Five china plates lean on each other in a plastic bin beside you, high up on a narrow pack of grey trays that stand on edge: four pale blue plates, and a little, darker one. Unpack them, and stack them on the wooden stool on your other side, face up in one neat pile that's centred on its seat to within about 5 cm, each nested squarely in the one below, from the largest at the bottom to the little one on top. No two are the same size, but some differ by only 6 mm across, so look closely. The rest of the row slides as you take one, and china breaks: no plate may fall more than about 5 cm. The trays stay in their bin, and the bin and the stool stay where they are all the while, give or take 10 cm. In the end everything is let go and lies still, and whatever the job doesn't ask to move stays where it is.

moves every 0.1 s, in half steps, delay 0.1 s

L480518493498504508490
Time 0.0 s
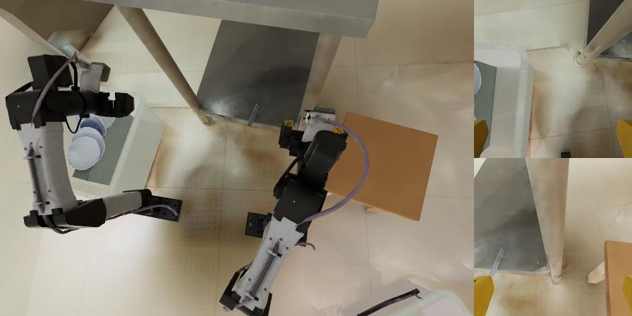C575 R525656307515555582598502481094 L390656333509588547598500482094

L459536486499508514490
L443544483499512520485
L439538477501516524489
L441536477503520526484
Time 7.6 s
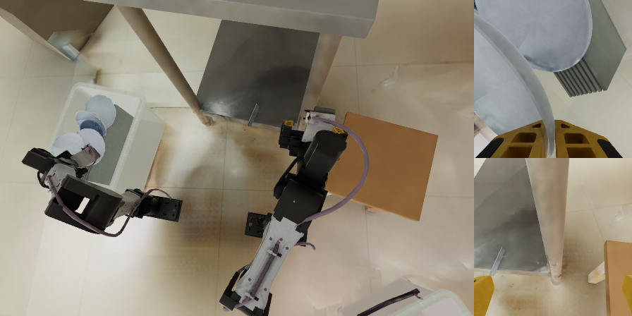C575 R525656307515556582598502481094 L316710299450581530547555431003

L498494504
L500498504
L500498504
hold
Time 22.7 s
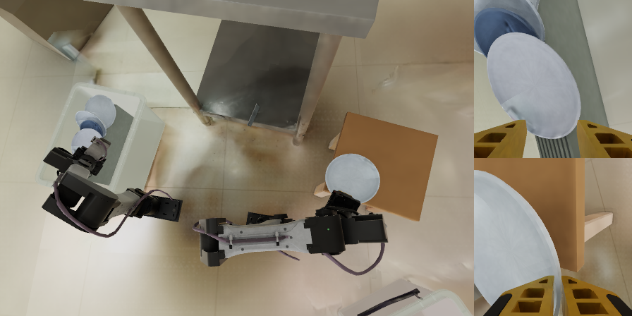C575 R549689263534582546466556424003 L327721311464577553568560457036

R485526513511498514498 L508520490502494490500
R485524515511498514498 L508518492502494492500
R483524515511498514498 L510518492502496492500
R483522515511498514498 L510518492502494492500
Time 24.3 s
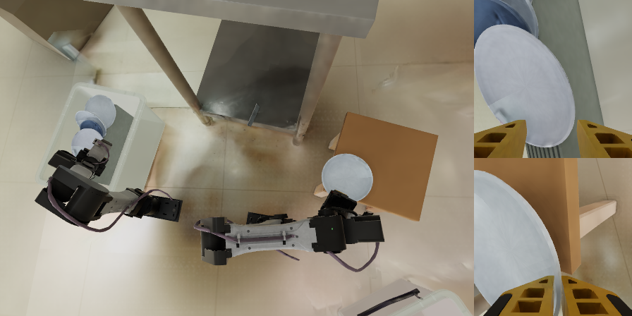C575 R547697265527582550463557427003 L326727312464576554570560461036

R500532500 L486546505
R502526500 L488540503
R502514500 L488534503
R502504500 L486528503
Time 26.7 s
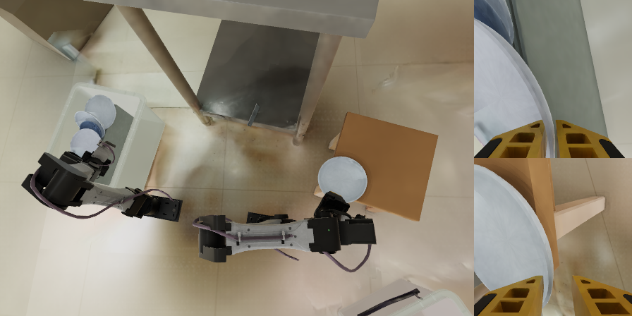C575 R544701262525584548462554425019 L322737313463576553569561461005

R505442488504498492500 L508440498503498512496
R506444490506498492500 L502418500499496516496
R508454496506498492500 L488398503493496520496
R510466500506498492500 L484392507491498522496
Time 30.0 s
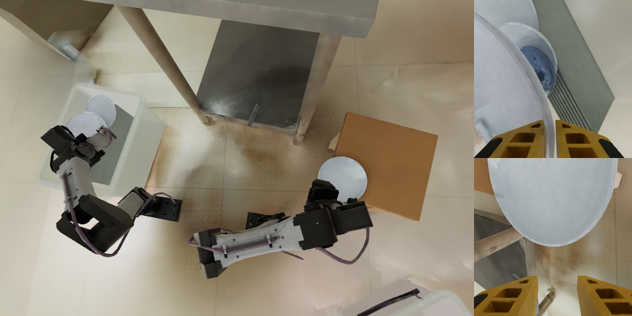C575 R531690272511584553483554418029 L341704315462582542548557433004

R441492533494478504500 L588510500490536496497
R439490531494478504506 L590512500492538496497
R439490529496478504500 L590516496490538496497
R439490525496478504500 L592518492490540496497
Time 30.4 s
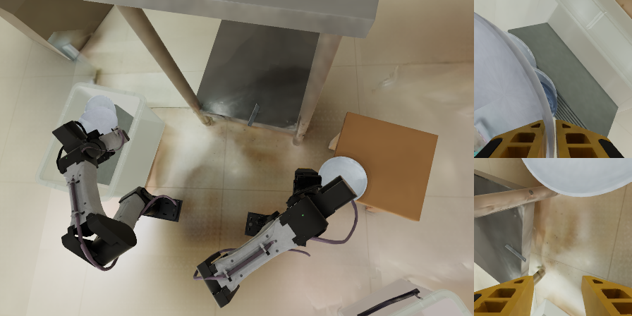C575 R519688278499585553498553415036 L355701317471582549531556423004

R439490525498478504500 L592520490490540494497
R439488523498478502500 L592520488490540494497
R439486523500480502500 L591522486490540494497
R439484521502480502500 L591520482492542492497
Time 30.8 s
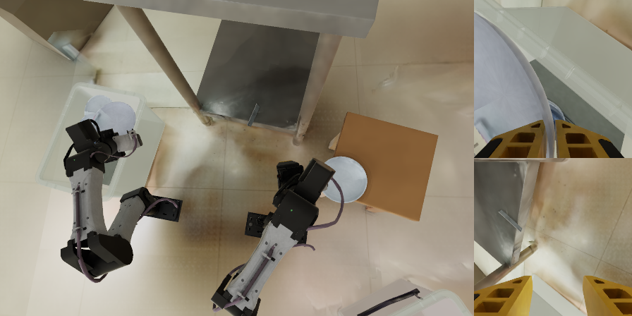C575 R507686283485585551513553416036 L370699318482583553511555417004

R439484519500480502500 L589520480492542492497
R439486519500480500500 L591520476490544492497
R439486519502482500500 L593520476490544492497
R439490517502484500500 L593516472492544492497
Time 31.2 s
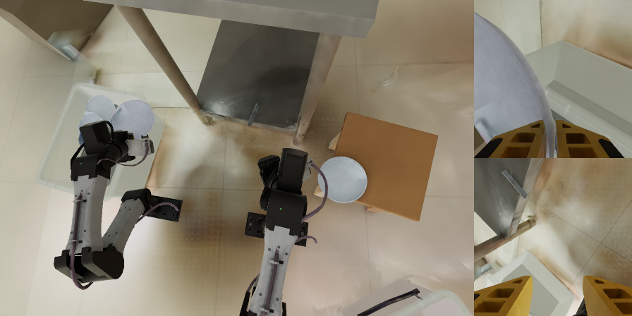C575 R494683286474584548527554421036 L384698316496584555490554416004

R439490515502484500500 L591512472494544490497
R439490515502486498500 L589512468492544490497
R439490515502486498500 L586510466492546492497
R439490515504488496500 L586508462492546492497
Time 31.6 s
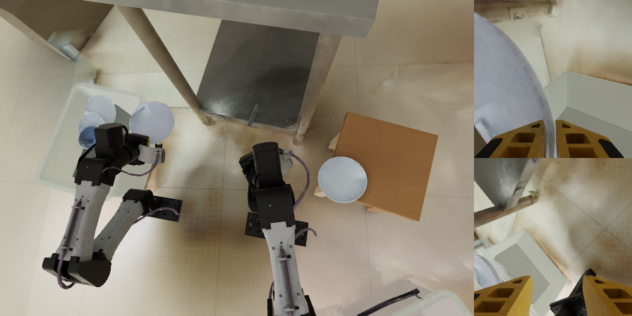C575 R481681287465583544539556426036 L399697312511584553470554421004

R439490515506488496500 L584502462494546490497
R437492513508490494500 L584498462496546490497
R437494513510492494500 L584494460496546490497
R465496514508500494500 L557496469496530492497
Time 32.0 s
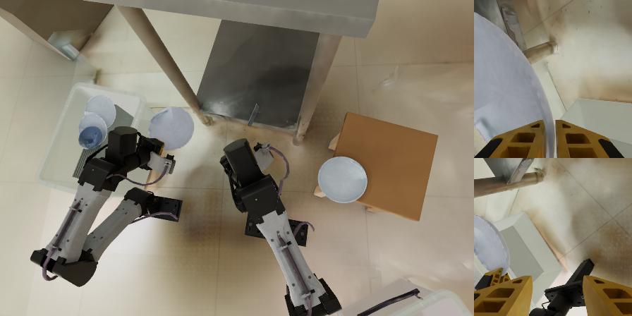C575 R469680288461582541547557433036 L411697308525584549453555430004

R473502515508504496500 L549496472494526492497
R473504517508502496500 L547496474496526494497
R469506515508500496500 L551496472496528494497
R482508511506502494500 L537500478494520494497
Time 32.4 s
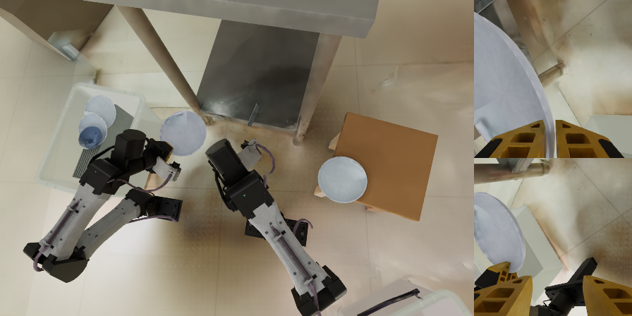C575 R462680290460582541551557435036 L420695303535582544442556441004

R489510513506504496500 L531498483494516494497
R493512514506504496500 L531496485496514494497
R493516512506502496500 L533498484496516494497
R494520510504502494500 L527502485494514496497
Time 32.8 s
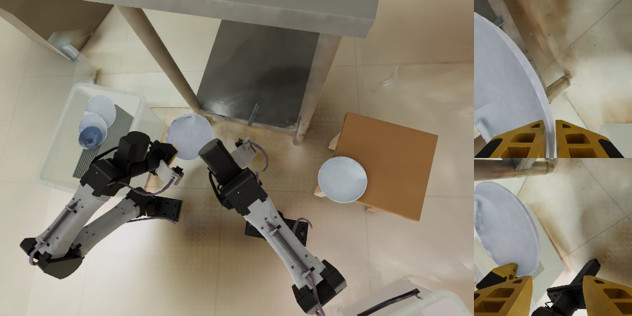C575 R459680291460581543551559437036 L424694302540581542439558446004

R496524506502502494500 L523502487492512496497
R496530506500502494500 L523502487494512496497
R496530504500502494500 L525502485494512496497
R498534504500502492500 L525502485494512496497
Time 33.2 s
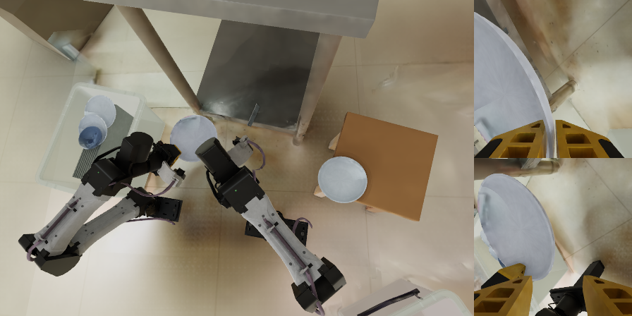C575 R457680293459580544550560438036 L427693300543581540436558450004

R502532502500502492500 L518504489494508498497
R506528500500502492500 L512504491494506498497
R506526498500502492500 L508504494494504498497
R506524498500502494500 L508504494494502498497
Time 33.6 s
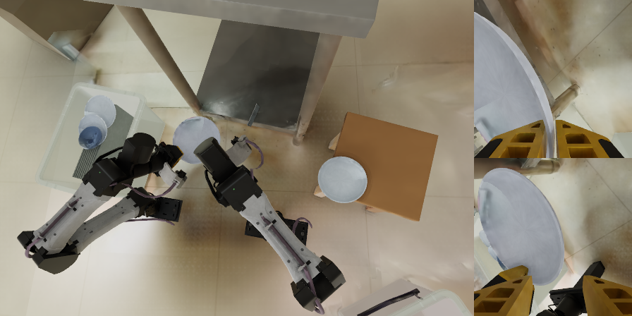C575 R456681293459580544551560438036 L428693300544581539435558451004

R506524498500502494500 L508504494494502496497
R508526500500502494500 L508504494494502498497
R506518500500502494500 L506504496494502498497
R504508500 L504502496
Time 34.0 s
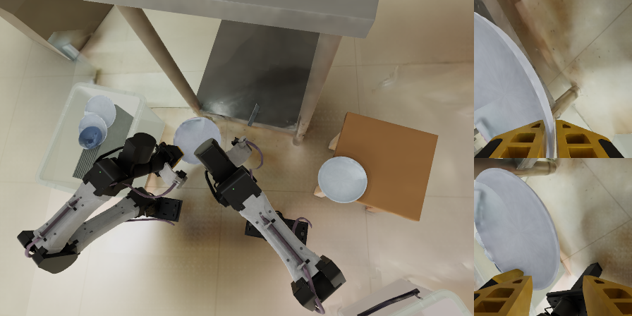C575 R457684293461581544552558438036 L429694299544582537435558451004

hold
hold
hold
hold
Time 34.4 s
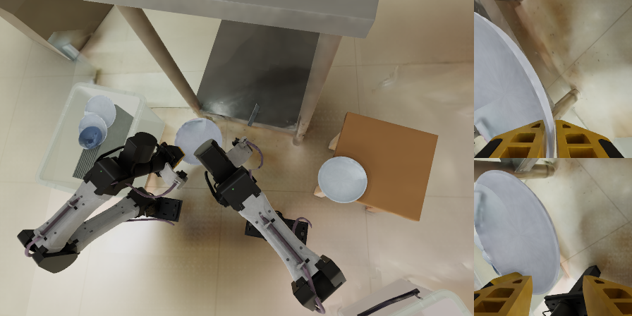C575 R457684293462581544552558438036 L429694299545582536435558451004

hold
R490514506
R482524511
R484530509
R488530509
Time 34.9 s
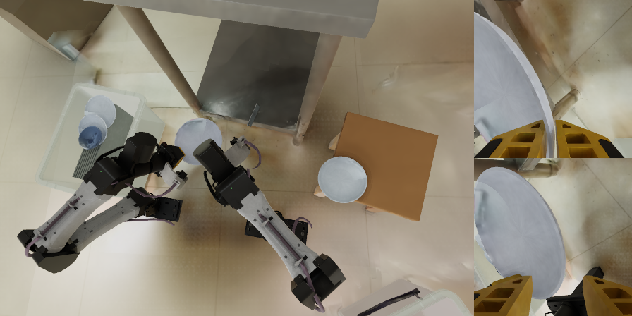C575 R455687294461581545552559438036 L429693299545582536435558451004

R490524510
R490522508
R494520506
R494518506
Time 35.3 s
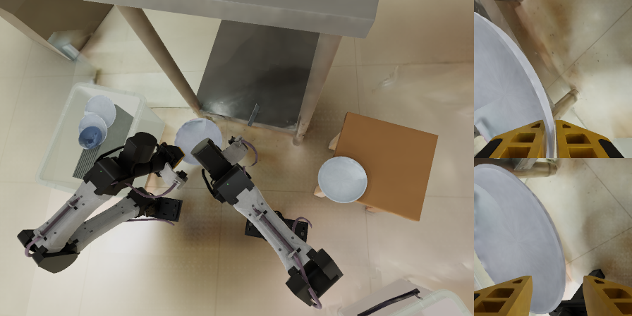C575 R453690296462581545552559438036 L429694299545582536435558451004

R494518506
R494518506
R496516506
R498510504
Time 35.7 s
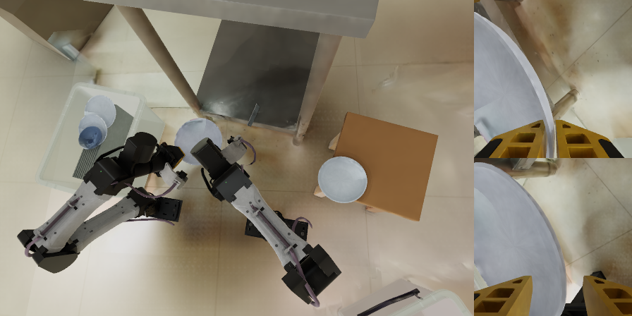C575 R452692297462581545552559438036 L429694299545582536435558451004

R500506500
R500506500
R500504500
R500504500500500500464
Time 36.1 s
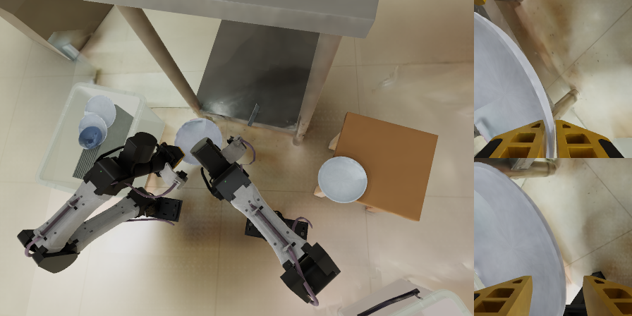C575 R452693297462581545552559438036 L429694299545582536435558451004

R500502500500500500464
R500502500500500500488
R500496504
R500498504
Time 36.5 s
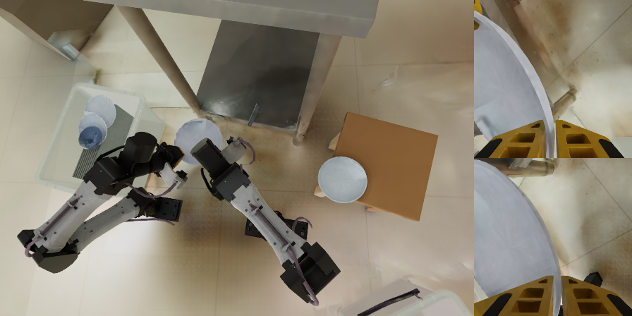C575 R452694297462581544554558439004 L429694299545582536435557450004

R500498504
R498496502
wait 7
L500502500500500500533
L500502500500500500533
L500506496498502500520
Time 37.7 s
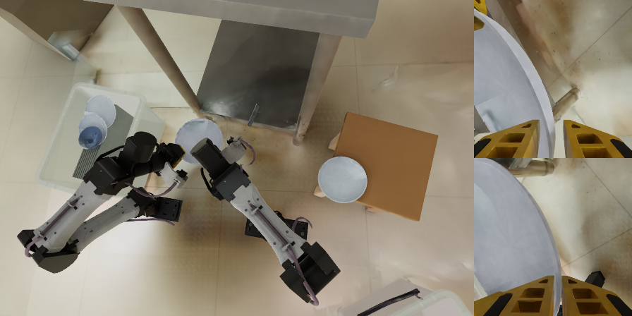C575 R452693297461581544549559436003 L429693299545581537436558451036

R502500498502494494498 L498506498
R502500498504492494498 L498506498
R502500500504492494498 L498506498
R504498500504494494498 L498506498
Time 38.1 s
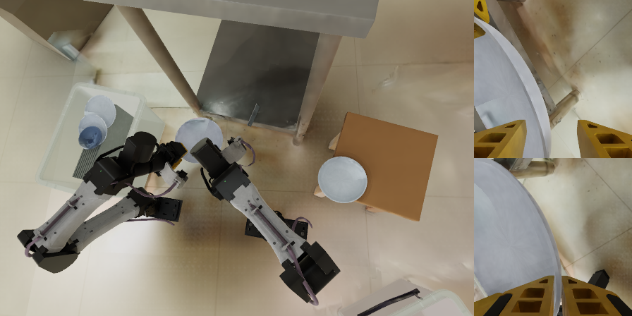C575 R452693297461581544549559436003 L430693299546581536436558451036

R504498500502496496498 L496506498
L496506498
R500496502 L498506498
R498496502 L482484491498498502500
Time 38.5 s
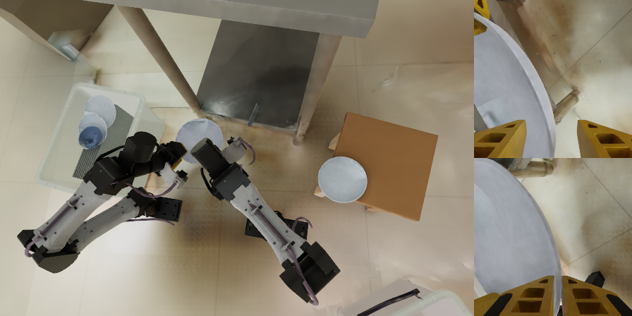C575 R452694297462582544552558437003 L430693299546581536435558451036

R498496502 L465462482498496502500
R520478503502506506498 L456444494504488500500
R542462504504514510498 L456436508510484498500
R560446505507520514498 L449458518506478502500
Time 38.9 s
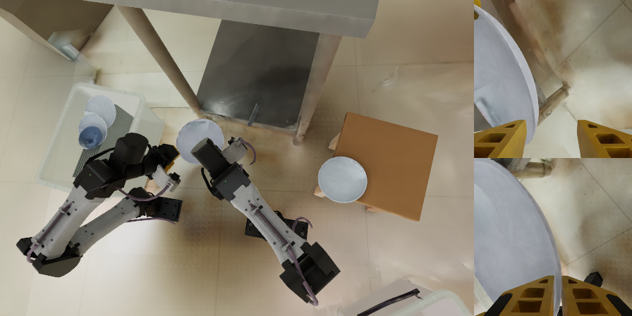C575 R456693297464582544551557435003 L422688296542583537437556446036

R564438505509520516498 L445474525504474506500
R564446503505520514498 L443484529502470506500
R562448501505518514498 L441490531502468508500
R564454497505518512498 L439498533500468510500
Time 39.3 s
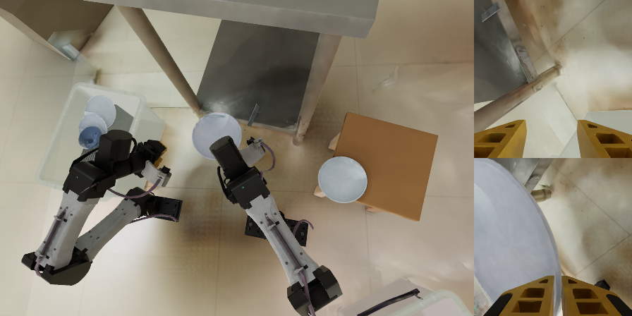C575 R469687297470580551539559429003 L413687300532584543445554436036

R566458493506520510498 L437504533498468510500
R566464491504520506498 L433510533497468512500
R566468489504520504498 L433514531495468512500
R568474489502522502498 L435518531493468512500
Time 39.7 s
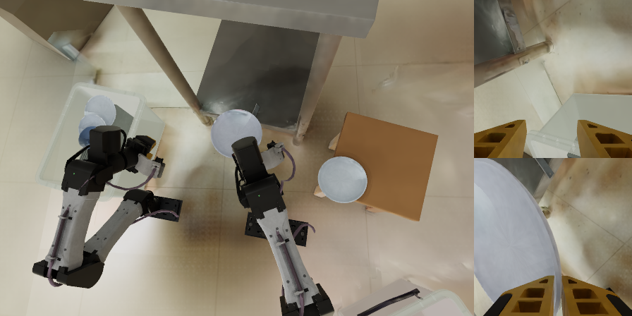C575 R483684295478581554527559424003 L403688305521586546457550425036

R567476487500522500498 L433524529493468512500
R567480485498522500498 L431526529493468512500
R567482483498522498498 L431532525491470512500
R565486481498522498498 L431538519486470511500
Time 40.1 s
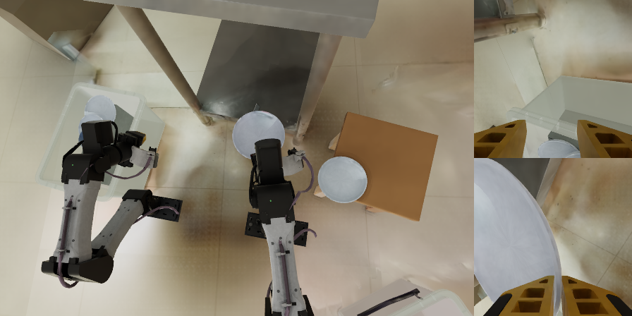C575 R497684292491584553515554417003 L393691310509588546469546417036

R565486481496522496498 L429538517486470509500
R567488481496522496498 L429536515488470509500
R567490481494522496498 L429536513488470509500
R567492483494520496498 L430538509488472507500
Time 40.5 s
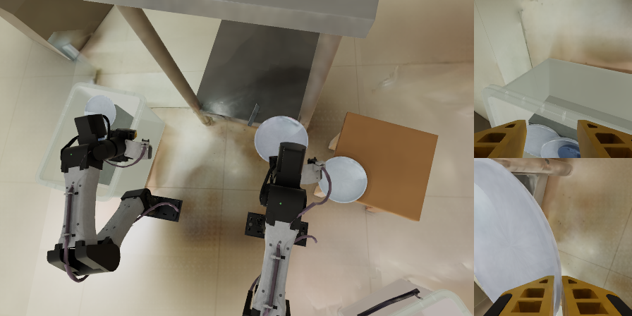C575 R511683287504587549502549413003 L382696314500591542483541411036

R567494485492520498498 L428538507490470506500
R569494487492518500498 L428536505490472506500
R569494487494518500498 L428534503490472504500
R570492491498516500498 L428534501490472504500
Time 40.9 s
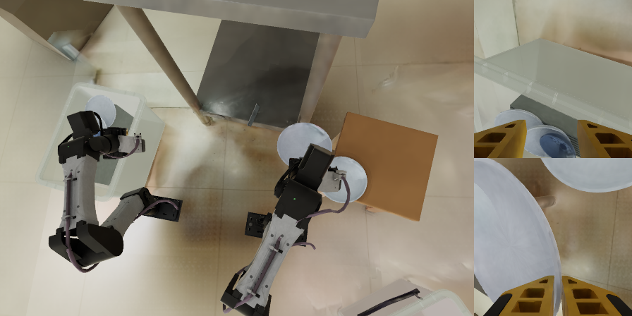C575 R523684283513590541490542410003 L373700317494592538496538408036

R570492493500514500498 L428532501492472504500
R572490497502512502498 L430530499494472502500
R574488500506510500498 L428530497494470502500
R576486504510508500498 L428530497494470502500
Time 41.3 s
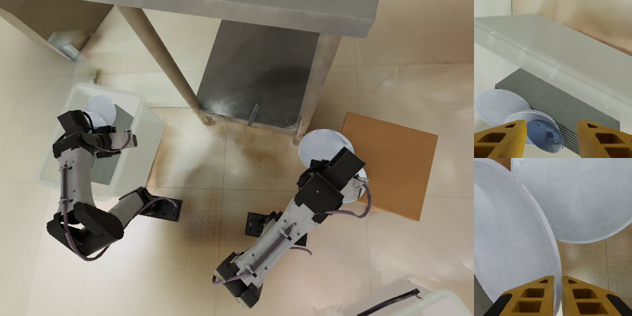C575 R538685280518593533477537410003 L360704318488593536511537408036

R574488506512506499498 L430528497494472500500
R574488506514506499498 L428524497496470500500
R576488506516504499498 L426520502500470500500
R576488506518504499498 L424514504502470502500
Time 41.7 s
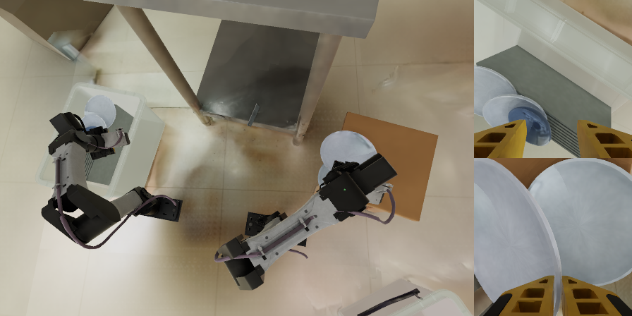C575 R552685278522592533470539413003 L350710318484593532524535409036

R576490508520504497498 L424510506504470502500
R576490508522502497498 L424508508506470500500
R576490506524502497498 L424510508506468500500
R578490504526502499498 L424514508506470498500
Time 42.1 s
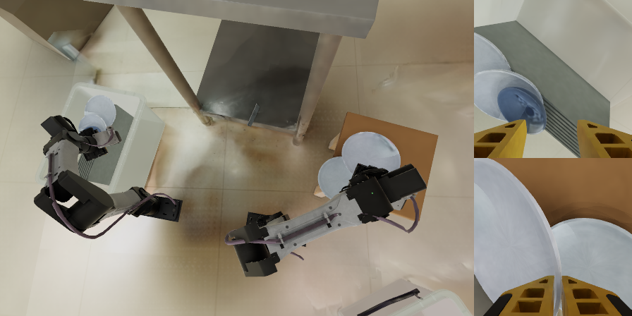C575 R566686276526589537466544417003 L338713319479593531537537414036

R572490507528500499498 L430514505508472498500
R549488512524498499498 L450508504506478498500
R539492514524496499498 L458510508506482498500
R537494512524496499498 L459510512508484498500
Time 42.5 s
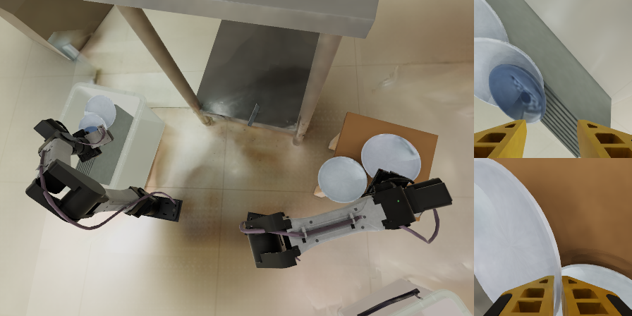C575 R576687274527587542464549421003 L330716319477593530545538419036

R541496510522498499498 L456514510506482498500
R527494513520498499498 L468510506504486498500
R519494515518496499498 L474508509504490498500
R515496515518496499498 L476508509506490500500
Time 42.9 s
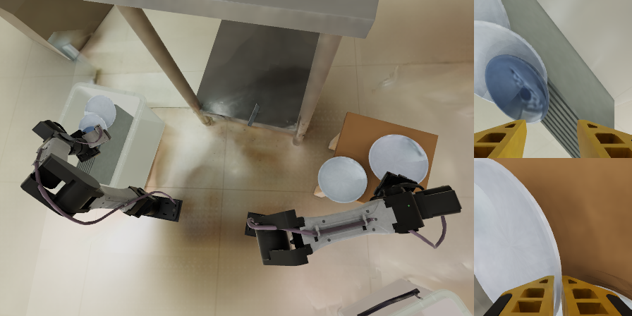C575 R581689274528585545464553423003 L326719319477593530550538422036

R513504513516496499498 L476510511506492500500
R509506512516498501498 L478512507504492498500
R505512512514498503498 L482514505502492498500
R500520510514498505498 L480514505502492498500
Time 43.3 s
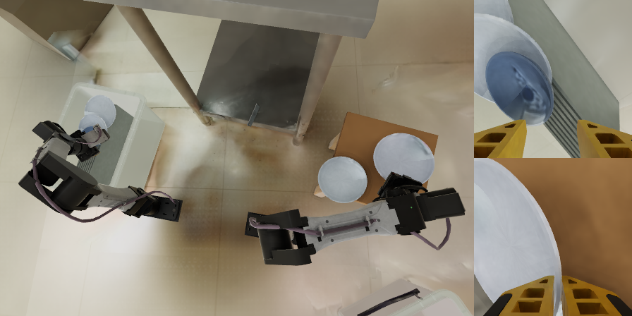C575 R584689274531583547465556425003 L324721320476592531551539423036

R496524510512498507498 L482510507502492498500
R490522508512498509498 L484508505502492498500
R490516510512496509498 L484500505504494500500
R490512510512496507498 L484496507504494502500
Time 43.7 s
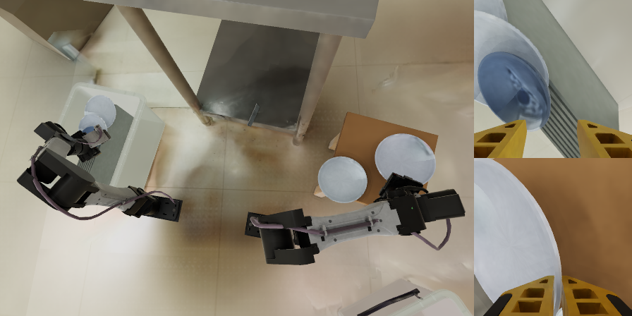C575 R585691274531582547465556425003 L323723320477592531552538424036

R490510510512496507498 L486496505502494500500
R490508510512498505498 L488498505
R490508510512498505498 L488496505
R490508510510498506498 L492498502
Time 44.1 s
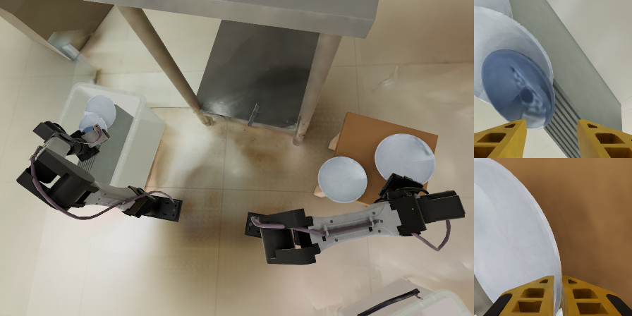C575 R584691274530582549465558426003 L322723321476592531552539424036

R492504508506498506498 L496498500
R496502504
hold
hold
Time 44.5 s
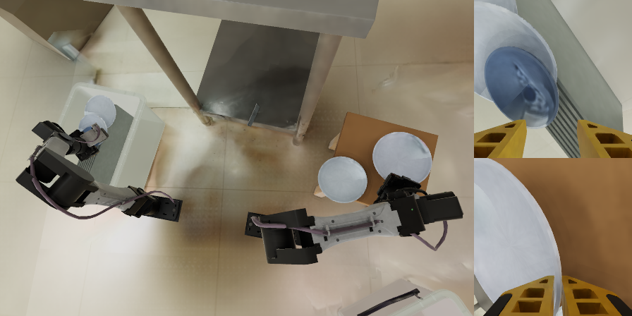C575 R584692275528581552465559427003 L322722321476592531554540425036

hold
hold
R500520500500498498498 L492520502
R500540500502494494498 L484538509498504502500
R500550498502494494498 L482548511
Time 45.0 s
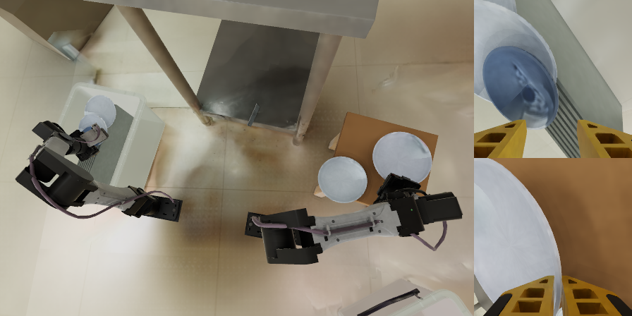C575 R584695275529580553466560428003 L320725322476592531554540426036

R496548498500494496498 L486546509496504500500
R498536500500494496498 L488538505
R498530500 L486534507
R500518500 L484526507498504504500
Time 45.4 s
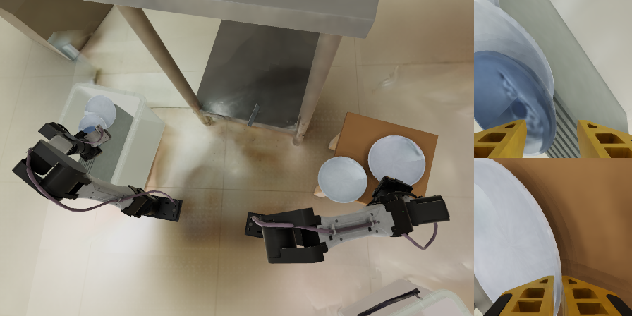C575 R584701275529579554467561428003 L319732323477593530555538425036

R500508500 L486522507498506504500
R500502502500496498518 L490512504498506504500
R502500502500498496518 L494504502500504504500
R502500500498498496512 L494498502500504504500
